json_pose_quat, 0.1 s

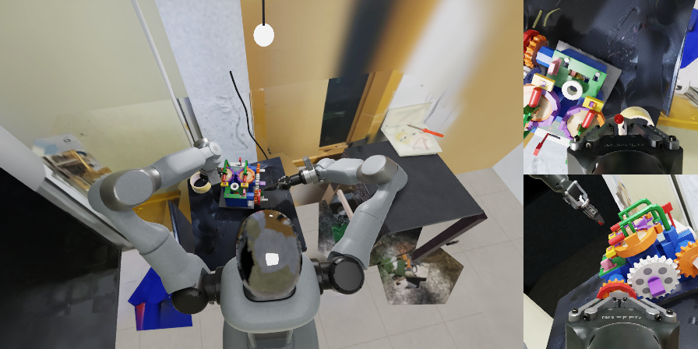R 466 -33 121, -8 94 -32, 85 -10 -52, 0. L 486 200 196, 24 8 -97, -31 95 0, 15. Camera -173 16 1247, 54 -3 -84, -8 -100 -2
{"right": {"position": [0.466, -0.033, 0.121], "rotation": [0.523, -0.697, -0.419, -0.256], "gripper": 0.000}, "left": {"position": [0.486, 0.200, 0.196], "rotation": [0.126, -0.158, 0.979, 0.020], "gripper": 0.015}}

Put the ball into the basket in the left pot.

{"right": {"position": [0.480, -0.066, 0.141], "rotation": [0.520, -0.696, -0.417, -0.267]}, "left": {"position": [0.479, 0.167, 0.209], "rotation": [0.130, -0.132, 0.983, 0.016], "gripper": 0.000}}
